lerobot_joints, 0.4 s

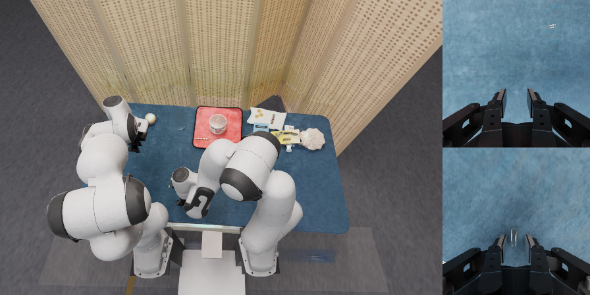R joints 36 12 20 -156 -19 165 -5, 192 85 24, -1 -2 -100, 57 -82 2, 27. L joints 22 -22 -11 -151 -6 129 64, 393 325 232, 0 -1 -100, -100 6 0, 28. Camera -196 -44 1231, 51 -2 -86, -1 -100 2
{"right_j1.pos": 36.3, "right_j2.pos": 12.3, "right_j3.pos": 19.6, "right_j4.pos": -156.0, "right_j5.pos": -18.7, "right_j6.pos": 165.4, "right_j7.pos": -5.5, "right_grip.pos": 31, "left_j1.pos": 22.0, "left_j2.pos": -21.5, "left_j3.pos": -11.4, "left_j4.pos": -150.6, "left_j5.pos": -5.6, "left_j6.pos": 129.4, "left_j7.pos": 63.5, "left_grip.pos": 33}

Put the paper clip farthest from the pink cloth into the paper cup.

{"right_j1.pos": 36.5, "right_j2.pos": 13.5, "right_j3.pos": 19.1, "right_j4.pos": -156.0, "right_j5.pos": -19.0, "right_j6.pos": 167.7, "right_j7.pos": -4.9, "right_grip.pos": 32, "left_j1.pos": 22.0, "left_j2.pos": -21.5, "left_j3.pos": -11.4, "left_j4.pos": -150.6, "left_j5.pos": -5.6, "left_j6.pos": 129.4, "left_j7.pos": 63.5, "left_grip.pos": 33}
